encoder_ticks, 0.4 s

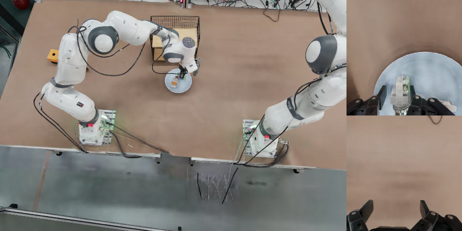R joints 13 3 -11 -94 0 96 -1, 574 -510 410, -5 -4 -100, 6 -100 4, 83. L joints -23 47 -38 -101 40 133 19, 355 -11 25, 2 3 -100, -98 17 -1, 42. Camera -315 13 1209, 30 2 -95, 6 -100 0
2191,2087,1920,981,2046,3135,2036,83,1792,2580,1611,899,2507,3559,2266,42

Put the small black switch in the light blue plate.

2191,2087,1920,981,2046,3135,2036,83,1847,2497,1561,846,2468,3529,2276,42
